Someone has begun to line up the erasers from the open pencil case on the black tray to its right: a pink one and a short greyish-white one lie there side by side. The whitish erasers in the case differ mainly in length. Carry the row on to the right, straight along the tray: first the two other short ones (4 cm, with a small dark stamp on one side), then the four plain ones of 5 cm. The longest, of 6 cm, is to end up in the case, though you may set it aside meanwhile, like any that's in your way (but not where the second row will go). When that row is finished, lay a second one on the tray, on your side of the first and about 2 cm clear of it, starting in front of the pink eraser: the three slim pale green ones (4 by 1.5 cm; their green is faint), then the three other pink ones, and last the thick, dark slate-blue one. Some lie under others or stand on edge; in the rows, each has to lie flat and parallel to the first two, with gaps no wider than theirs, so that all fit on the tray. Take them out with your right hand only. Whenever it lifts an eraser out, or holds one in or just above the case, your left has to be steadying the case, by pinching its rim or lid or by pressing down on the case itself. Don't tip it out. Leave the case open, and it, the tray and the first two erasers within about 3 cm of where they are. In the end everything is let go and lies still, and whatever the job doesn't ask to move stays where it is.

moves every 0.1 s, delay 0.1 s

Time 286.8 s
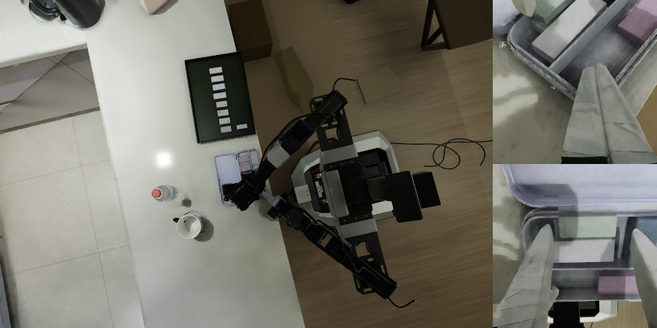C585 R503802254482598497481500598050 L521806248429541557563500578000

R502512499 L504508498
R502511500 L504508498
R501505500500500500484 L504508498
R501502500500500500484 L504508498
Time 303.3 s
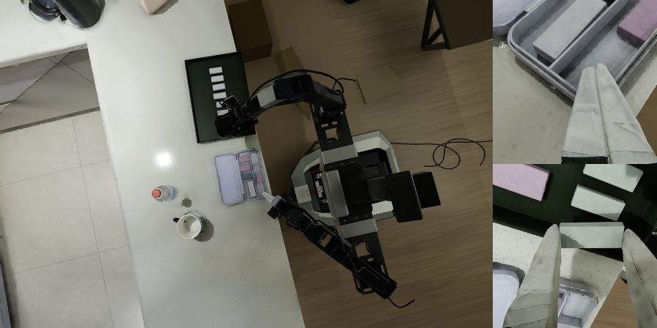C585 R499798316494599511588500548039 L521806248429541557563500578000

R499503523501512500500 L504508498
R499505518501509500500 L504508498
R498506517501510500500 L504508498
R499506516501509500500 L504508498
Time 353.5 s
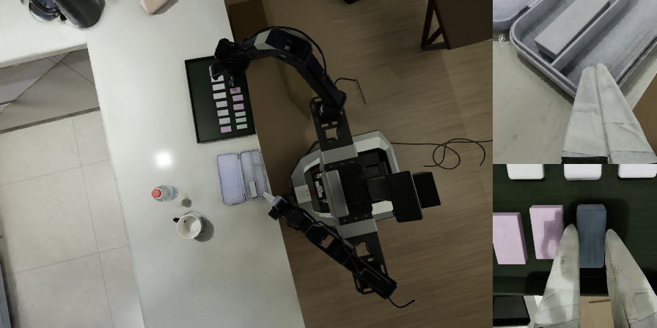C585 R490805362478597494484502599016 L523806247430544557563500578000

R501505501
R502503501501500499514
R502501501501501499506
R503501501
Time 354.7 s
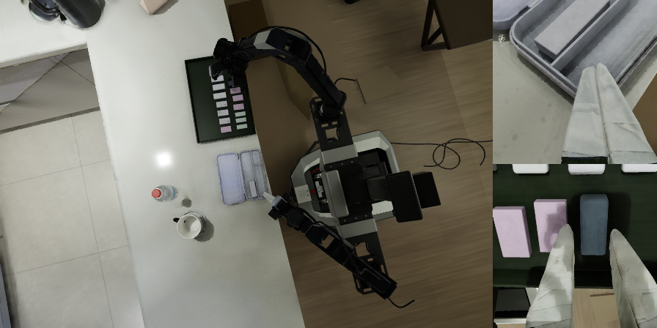C585 R491801362479598494484503599022 L523806247430544557563500578000

R499441500499500512540
R501441500499500512540
R502445500499500512540
R501448500499500511540
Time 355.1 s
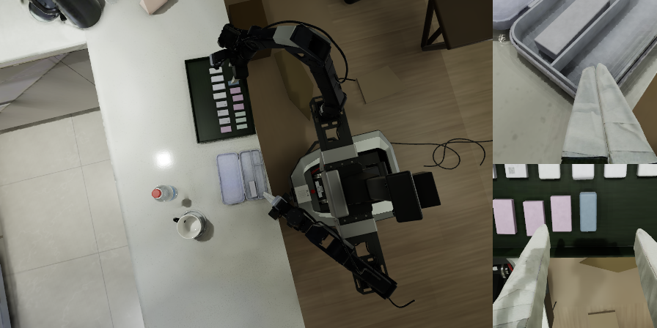C585 R490780362465593493485501599061 L523806247430544557563500578000

R501463501499500509531
R500476501499500508515
R501489500499500504500
R502498499
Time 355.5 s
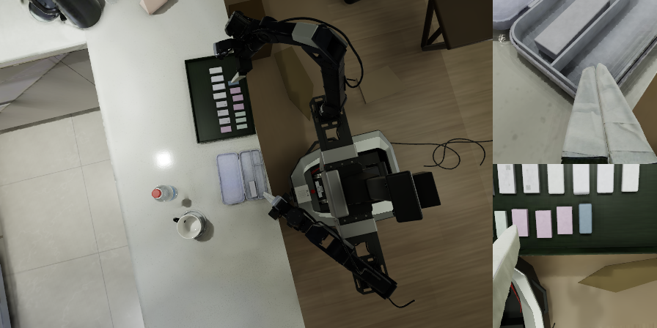C585 R490766362454588493485500599098 L523806247430544557563500578000

R501501499
hold
L500499501
L500498500
L500496500
L500495501
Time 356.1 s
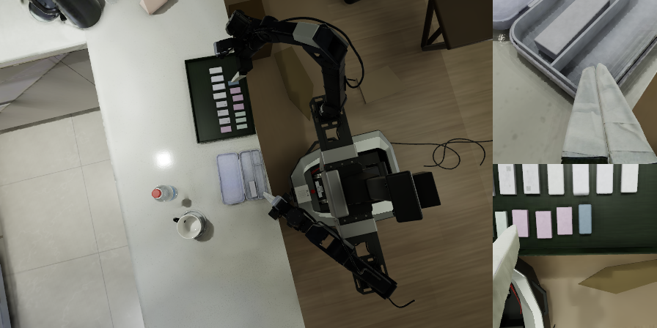C585 R490765362453588493485500599098 L523806247430544557563500578000

L500489500
L499481500
L501474497501500501517
L503470494501500501517
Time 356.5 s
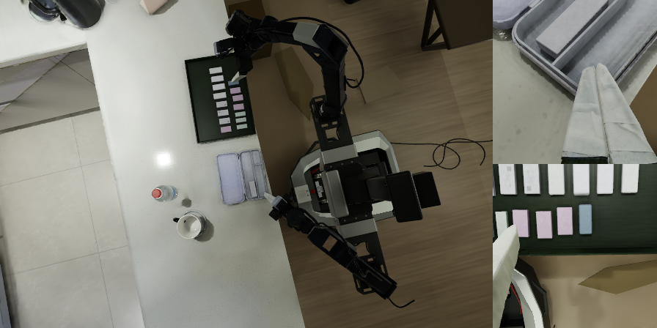C585 R490766362453588492485500599098 L524803247431546556563500577002

L508474488499499499540
L510477485498499499533
L510478483498499498540
L510479483498499498536
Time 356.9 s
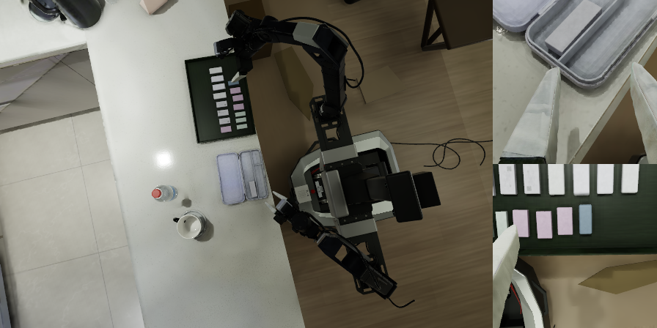C585 R490766362453588492485500599098 L528795243433550556564500577050

L507480484499499499540
L505483487499499499527
L501490492499499500513
L498493496
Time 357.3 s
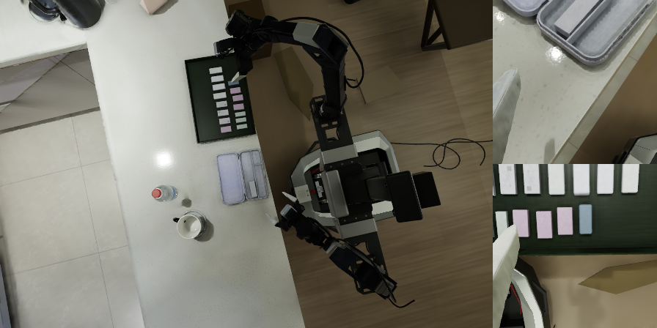C585 R490766362453588492485500599098 L532790238435554554564500577097

L497496498
L497496499
L497496499
L496496499
L496495499
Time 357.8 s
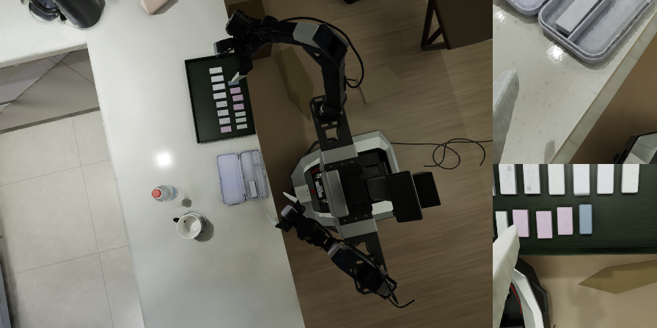C585 R490766362453588492485500599098 L532790237435554554564500577099

L496495499
L496495499
L496495499
L496495499
L497496499
L498497499
L498498500
L499498500
hold
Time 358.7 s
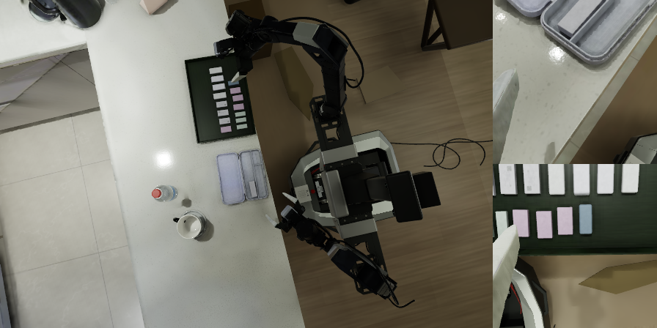C585 R490766362453588492485500599098 L532789237435554554564500577099

hold
hold
hold
hold
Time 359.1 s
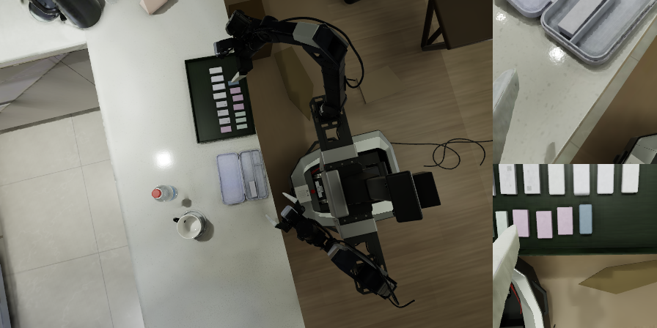C585 R490766362453588492485500599098 L532789237435554554564500577099

hold
hold
hold
hold
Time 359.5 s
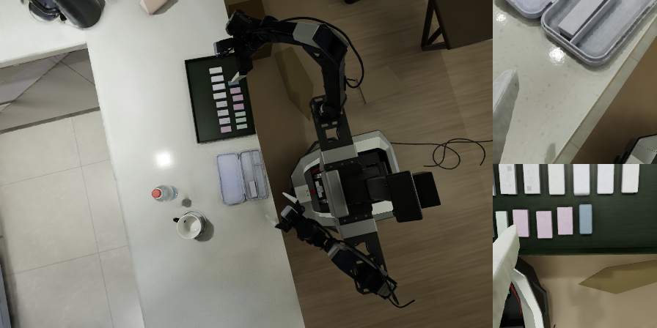C585 R490766362453588492485500599098 L532789237435553554564500577099

hold
hold
hold
hold
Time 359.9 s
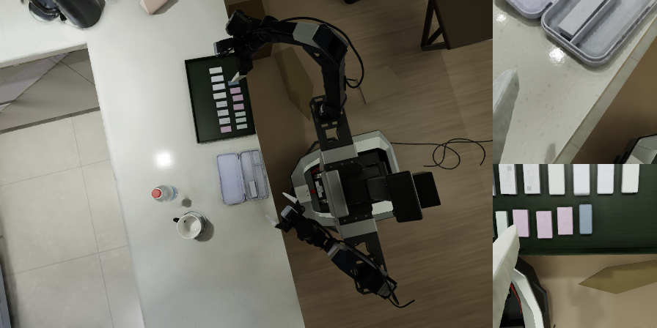C585 R490766362453588492485500599098 L532789237435553554564500577099

done
